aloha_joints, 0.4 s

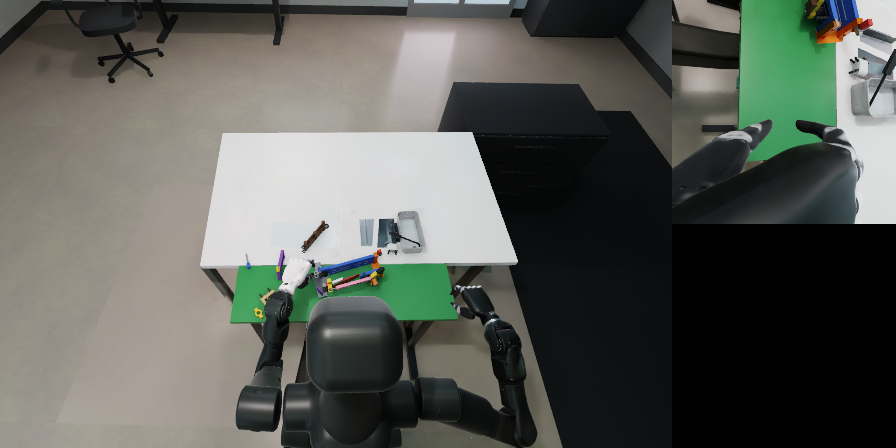R joints 12 -52 -30 -33 -14 6 42, 315 -376 173, 38 42 -83, 91 -2 41, 22, tips 2 92 166, 2 134 185, -10 96 122, -27 101 119, -48 106 117. L joints -22 8 -4 -27 63 9 -50, 459 90 136, 38 -47 -79, 84 -17 51, 20, tips -4 104 163, -3 145 171, 7 110 114, 24 113 115, 42 111 114. Camera -88 40 1249, 56 -3 -83, -4 -100 1
[-0.393, 0.140, -0.062, -0.477, 1.106, 0.166, -0.876, 0.21, -0.004, 0.104, 0.163, -0.003, 0.145, 0.171, 0.007, 0.110, 0.114, 0.024, 0.113, 0.115, 0.042, 0.111, 0.114, 0.207, -0.900, -0.532, -0.580, -0.243, 0.108, 0.729, 0.24, 0.002, 0.092, 0.166, 0.002, 0.134, 0.185, -0.010, 0.096, 0.122, -0.027, 0.101, 0.119, -0.048, 0.106, 0.117]

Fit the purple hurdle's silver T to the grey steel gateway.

[-0.455, 0.198, 0.276, -0.311, 0.796, 0.262, -1.049, 0.27, -0.004, 0.105, 0.163, -0.003, 0.145, 0.171, 0.007, 0.110, 0.114, 0.024, 0.113, 0.115, 0.042, 0.111, 0.114, 0.207, -0.881, -0.544, -0.578, -0.243, 0.096, 0.745, 0.29, 0.002, 0.092, 0.166, 0.002, 0.133, 0.185, -0.010, 0.096, 0.122, -0.027, 0.101, 0.119, -0.048, 0.106, 0.117]
